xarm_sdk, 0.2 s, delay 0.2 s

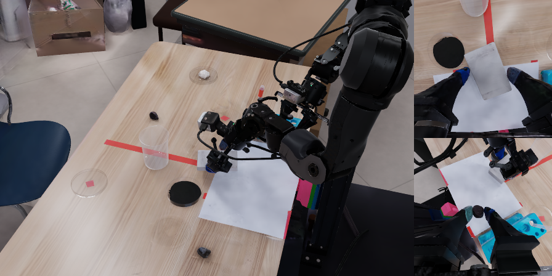R 143 -52 97, 35 65 -67, 88 -48 0, 23. L 296 36 51, 49 -8 -87, -14 -99 1, 75. Camera 77 856 912, 21 -70 -68, -96 -29 1
right.set_servo_cartesian([143.0, -51.9, 97.2, -179.8, -47.8, 61.2])
right.set_gripper_position(211)
left.set_servo_cartesian([296.3, 36.5, 50.7, 179.1, -29.9, -7.5])
left.set_gripper_position(690)

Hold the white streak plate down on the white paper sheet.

right.set_servo_cartesian([143.0, -52.0, 97.0, -179.9, -47.7, 61.3])
right.set_gripper_position(0)
left.set_servo_cartesian([246.8, 74.7, 51.8, 179.7, -30.0, -10.9])
left.set_gripper_position(322)
